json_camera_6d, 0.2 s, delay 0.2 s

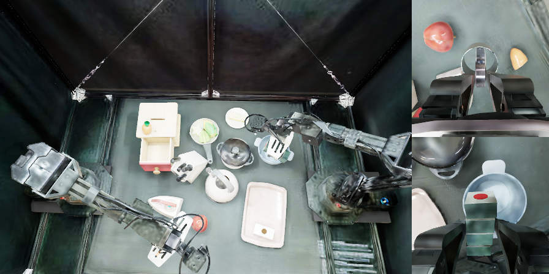R 257 47 967, 1 41 91, 50 -79 35, 36. L -100 308 816, 2 38 92, -60 75 -29, 12. Camera 1015, -1 -40 -91
{"right": {"position": [0.257, 0.047, 0.967], "rotation": [-0.864, -0.456, 0.215, 0.504, -0.790, 0.350], "gripper": 0.036}, "left": {"position": [-0.100, 0.308, 0.816], "rotation": [0.802, 0.546, -0.242, -0.596, 0.747, -0.294], "gripper": 0.012}}

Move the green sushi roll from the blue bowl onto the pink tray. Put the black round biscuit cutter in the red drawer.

{"right": {"position": [0.246, 0.090, 0.945], "rotation": [-0.924, -0.328, 0.196, 0.380, -0.850, 0.366], "gripper": 0.025}, "left": {"position": [-0.132, 0.258, 0.803], "rotation": [0.865, 0.462, -0.196, -0.502, 0.816, -0.288], "gripper": 0.000}}
